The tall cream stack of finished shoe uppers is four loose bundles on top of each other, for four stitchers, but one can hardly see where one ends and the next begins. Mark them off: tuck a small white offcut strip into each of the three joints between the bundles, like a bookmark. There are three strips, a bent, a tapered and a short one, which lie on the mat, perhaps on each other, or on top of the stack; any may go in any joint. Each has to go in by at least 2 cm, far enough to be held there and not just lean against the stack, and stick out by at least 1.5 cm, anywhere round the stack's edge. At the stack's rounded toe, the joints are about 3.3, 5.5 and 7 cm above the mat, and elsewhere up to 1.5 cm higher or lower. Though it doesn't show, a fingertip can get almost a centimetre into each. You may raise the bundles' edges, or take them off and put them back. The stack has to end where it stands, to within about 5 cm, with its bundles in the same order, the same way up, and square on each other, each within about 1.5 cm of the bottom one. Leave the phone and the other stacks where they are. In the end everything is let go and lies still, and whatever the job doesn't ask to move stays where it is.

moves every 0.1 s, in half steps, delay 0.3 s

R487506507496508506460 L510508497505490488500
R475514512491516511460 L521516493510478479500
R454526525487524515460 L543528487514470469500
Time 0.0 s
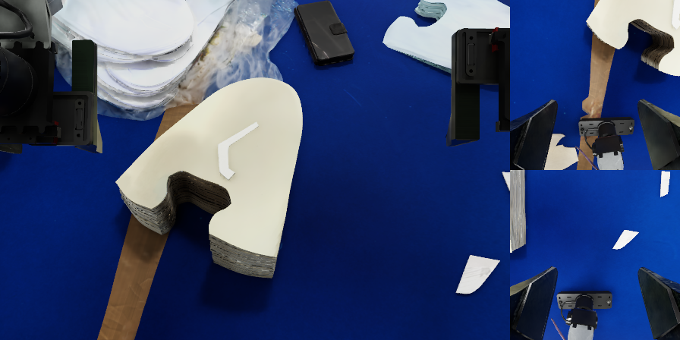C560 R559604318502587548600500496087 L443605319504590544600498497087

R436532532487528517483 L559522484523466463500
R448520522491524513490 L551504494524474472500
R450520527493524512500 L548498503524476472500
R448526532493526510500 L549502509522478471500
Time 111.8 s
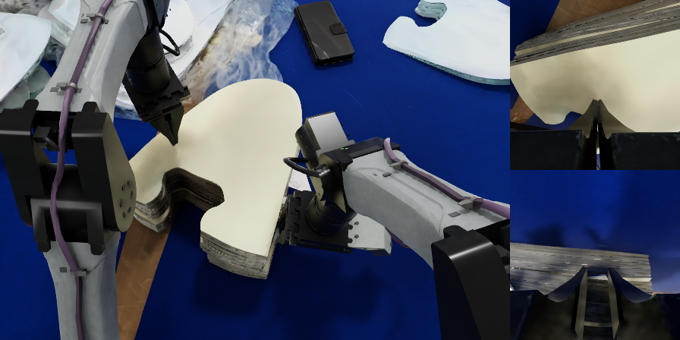C560 R506672318483598505488503401022 L463652352499600499589501546000

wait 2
L500502500
R502498500 L500504500
R506498498 L500504500
R508498497 L500506498
R510500497 L500508496
R512500495 L498510494
R513500493 L499510492
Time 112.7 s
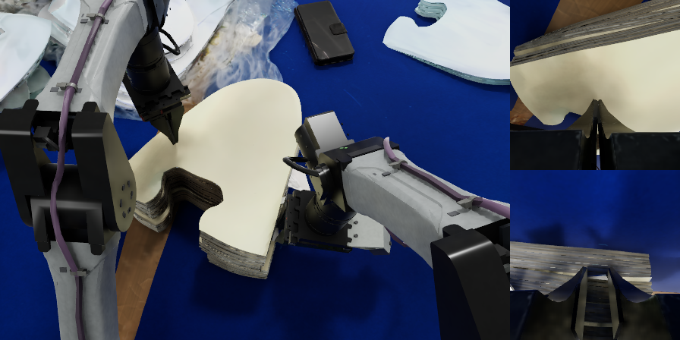C560 R506672319483598505489503401022 L463652353499600500589501546000

R513500491 L499512490
R513500491 L499510490
R513500491 L499510490
R513500491 L499512490
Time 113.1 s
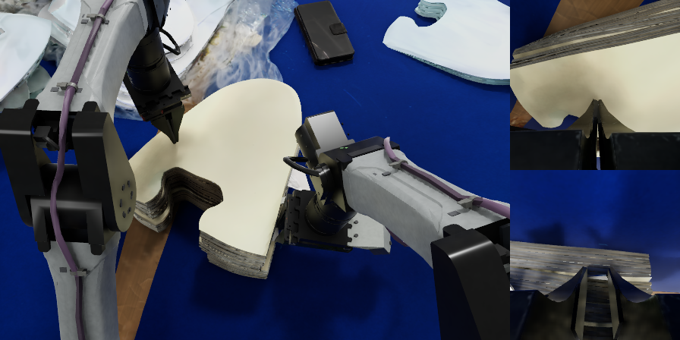C560 R506672319482598505489503401022 L463653353499600501589501546000

R513500491 L499512490
R513500491 L499514490
R511500491 L499512490
R511500493 L499514490
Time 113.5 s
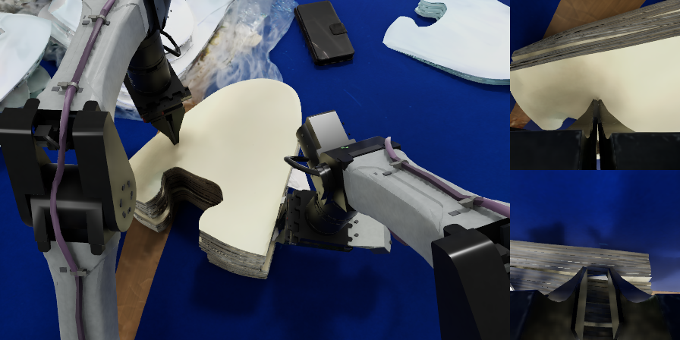C560 R506672319482598505490503401022 L463654353499600501589501546000

R509502493 L499516490
R506502494 L499516490
R504502496 L499518490
R500500500500500500490 L500500500500500500500
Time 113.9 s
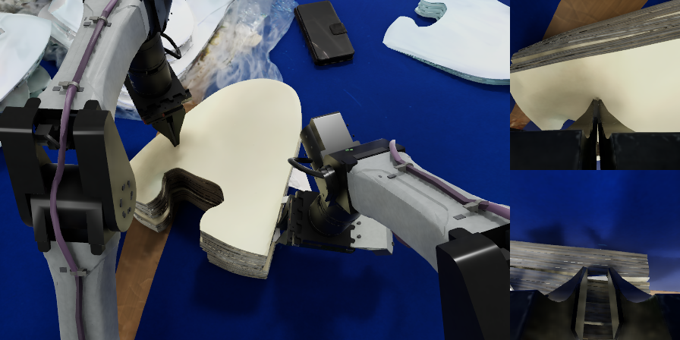C560 R506671318481598506490504401022 L463655353499600500589501546000

hold
hold
hold
L500504500
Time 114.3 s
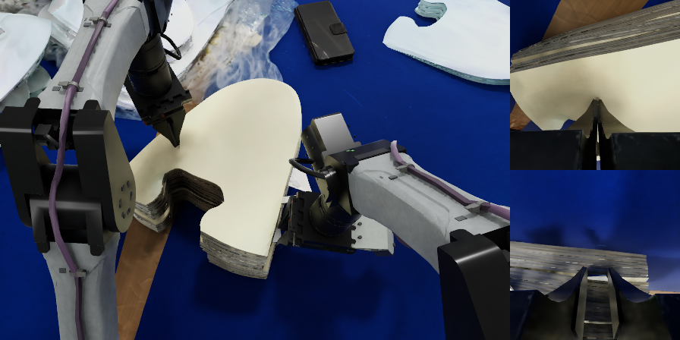C560 R507671318481598506490504401022 L463655353499600501589501546000

L500504500
R502500498 L500504500
R504500498 L500504498
R506502496 L500504498
R508502497 L500504498
R510502497 L500504498
R510502497 L500504498
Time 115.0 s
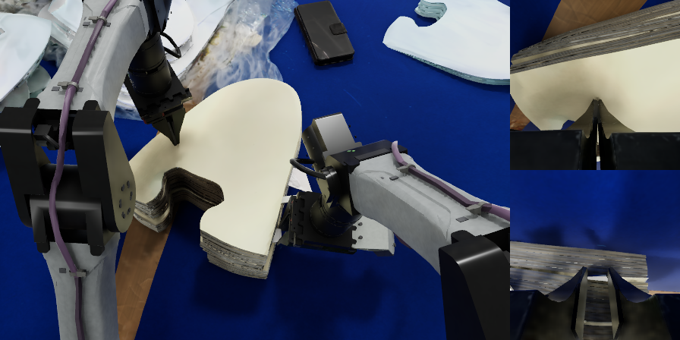C560 R507671318481598506490504401022 L463654354499600501589500546000

R510502497 L500504498
R508502497 L500504498
R508502497 L500504498
R506502496
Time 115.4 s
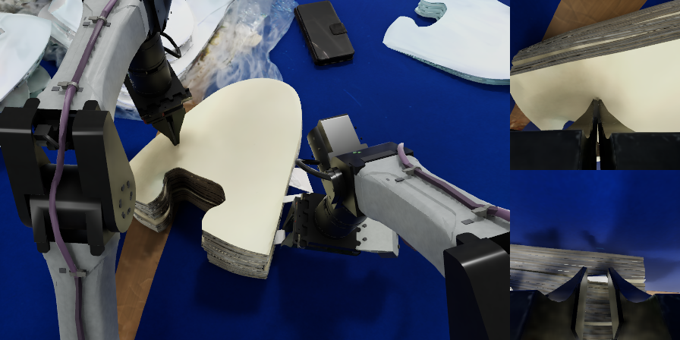C560 R508671317481598506489504401022 L463654354499600501589500546000

R506502498
hold
hold
hold
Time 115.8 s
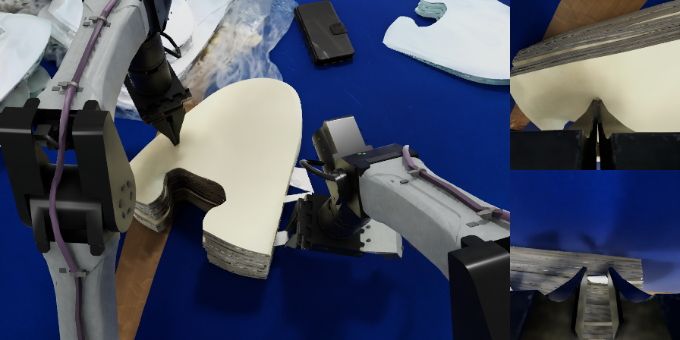C560 R510671317481598506490504401022 L463654354499600501589500546000

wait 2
R504502498
R504504498
R506504498
R504502498
hold
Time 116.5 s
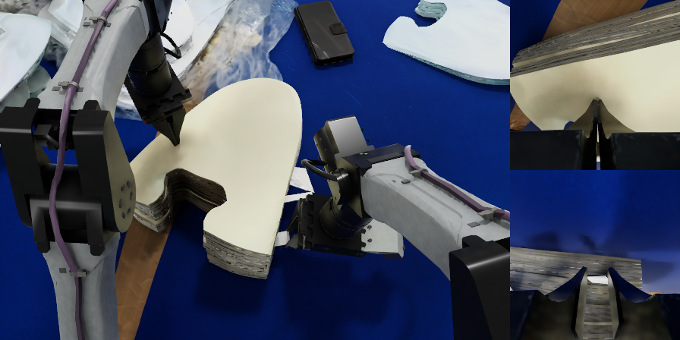C560 R510672317481598506490504401022 L463655354499600501589500546000

R502502500500500498514
R502502500500500498510
R502502500500500498509
R502504500
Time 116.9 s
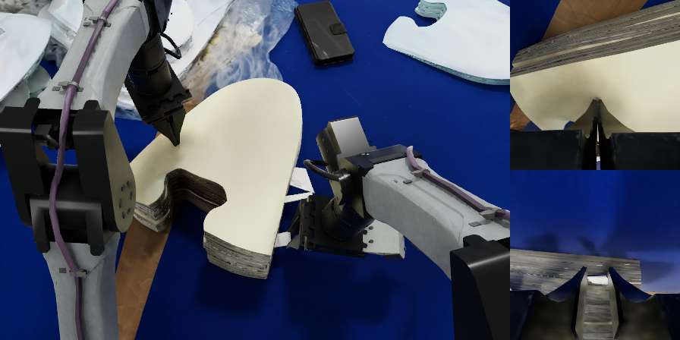C560 R510672317480598505490503401022 L463655354499600501589500546000

R502504500
R502504500
R510504499 L500492500
R516504499 L500484500
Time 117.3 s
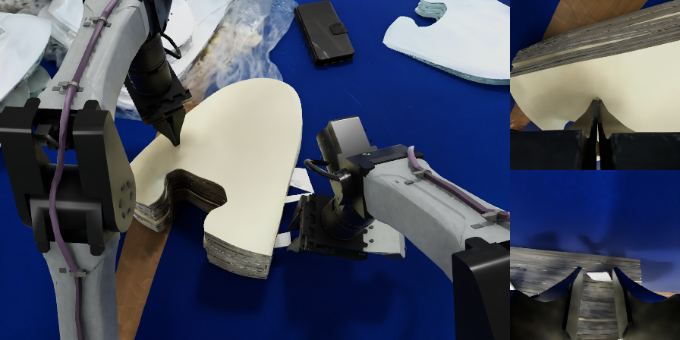C560 R510671317480598506490504401032 L463655354499600501589500546000

R530500494 L498468500502500500500
R541496489 L498452502504500500500
R558484480 L488430497510500501540
R566472473 L479412488512500501540
R571462465496496500540 L464406475512500501540
R567456459494492500540 L450396470516500499540
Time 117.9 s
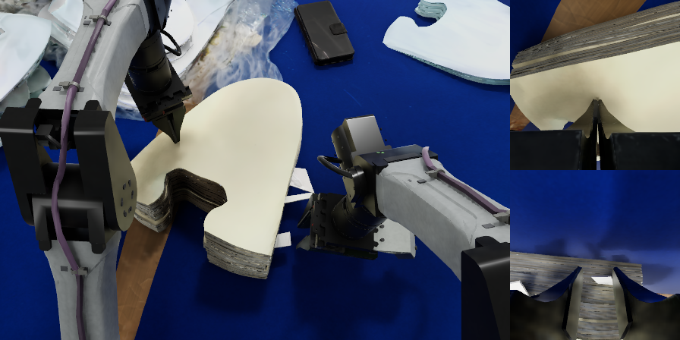C560 R516671318481598507488505401032 L463653355499600502589500546005

R553460460492492501540 L448392470518500499540
R545452463492490501517 L438398464518500499526
R538446473494490504510 L443414460516502501507
R533442482498492502500 L447430458514502501500
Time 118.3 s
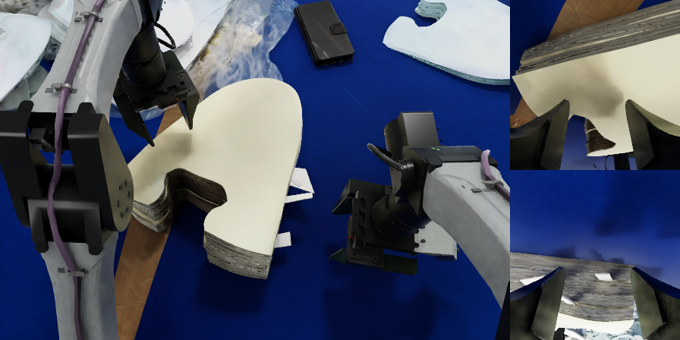C560 R527666316482598510486507401070 L462651355499600503589499546061

R523454486498492502500 L460436471514502501500
R515460485498494504500 L463438483520502499500
R513464487498494504500 L467440490522502500500
R513462491 L467442488522502500500
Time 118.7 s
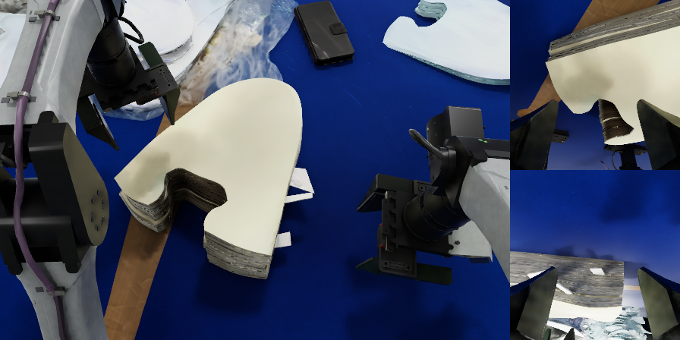C560 R536659312482598507487505401086 L453643349499600506588498547085

R510464495 L470440494524502500500
R508466495 L474442496524502500500
R504472496 L482444499522502500500
R504472496 L482446497522502500500
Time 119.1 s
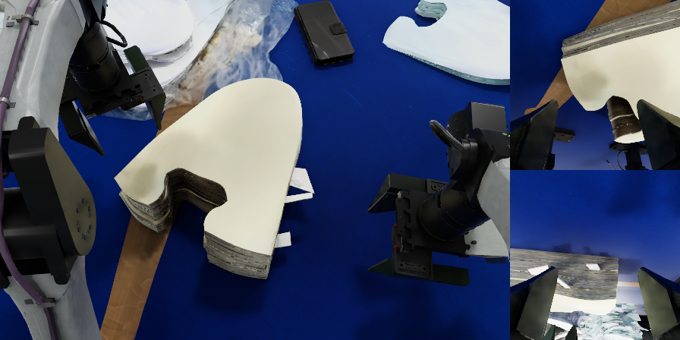C560 R539656310482598506489504401086 L448642347499600508588497547085

R504472498 L480446497524502500500
R508470501 L476446494526500500500
R506472500 L480442499526500500500
R502476500 L486442503524500500500
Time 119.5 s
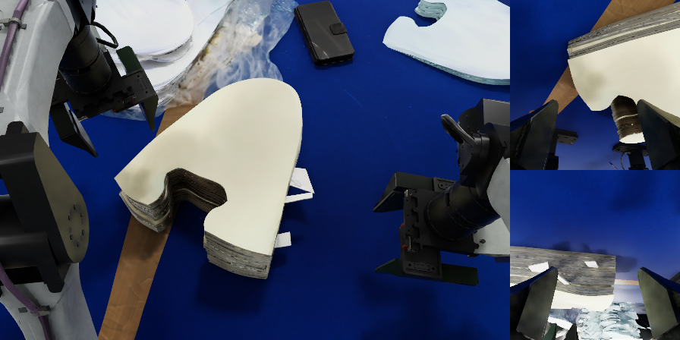C560 R540654309481598505490504401086 L446642346499600510589496546085

R498482500 L491446507522502500500
R496482502 L494450504520502499500
R496482502 L492450501518500499500
R498486502 L492450501518500499500
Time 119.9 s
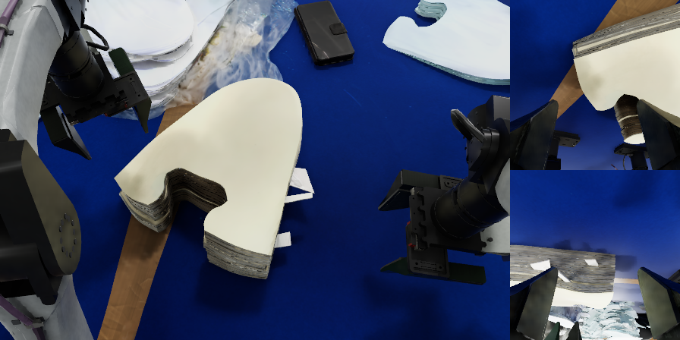C560 R541653309481598505490504401086 L444641345499599513589495546085

R498492500 L492452501516500499500
L496464504512500501500
L500480504508500501500
L500492506
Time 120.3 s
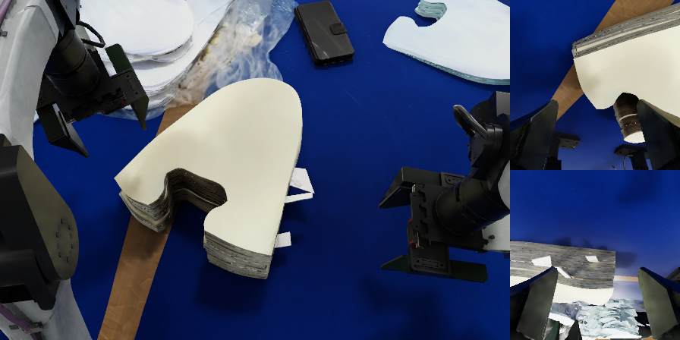C560 R541651309481598506490504401086 L444638345500599517589492546085

L500496506
L500496506
L500496504
L500498504
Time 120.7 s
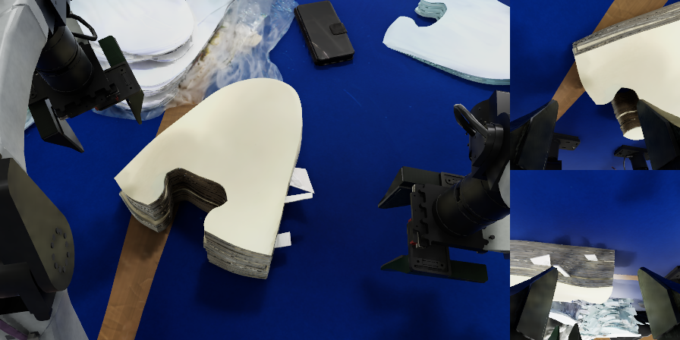C560 R541651309480598506490504401086 L444635345500598520589491545085

hold
hold
hold
hold
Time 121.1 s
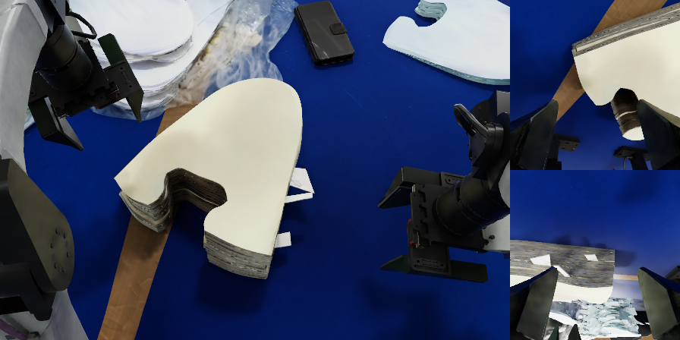C560 R541650309480598506490504401086 L444635345500598521589490545086

hold
hold
hold
hold
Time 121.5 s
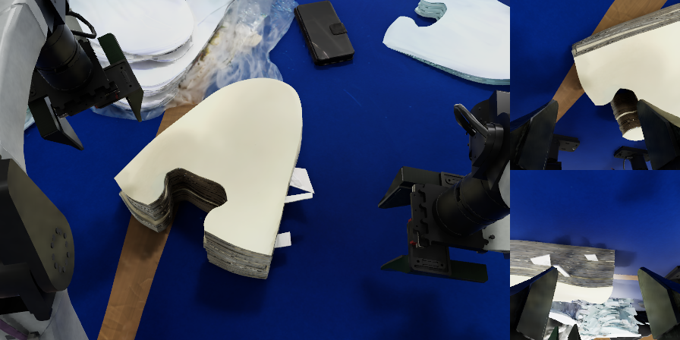C560 R541650309480598506490504401086 L443635345500598521589490545086

hold
hold
hold
hold
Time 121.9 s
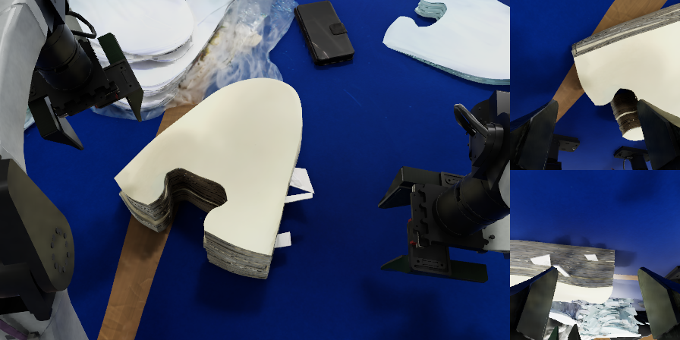C560 R541650309480598506490504401086 L443635345500598521589490545086

done
